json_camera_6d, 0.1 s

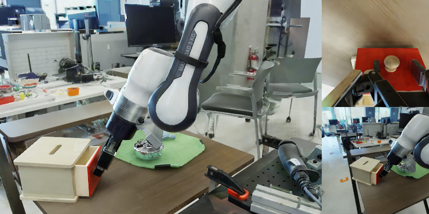R -159 159 755, -46 84 29, -5 30 -95, 52. Camera 448, 0 -95 -30
{"arm": {"position": [-0.159, 0.159, 0.755], "rotation": [0.884, 0.457, 0.096, -0.054, 0.304, -0.951], "gripper": 0.052}}

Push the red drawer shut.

{"arm": {"position": [-0.187, 0.165, 0.765], "rotation": [0.891, 0.446, 0.082, -0.067, 0.307, -0.949], "gripper": 0.051}}
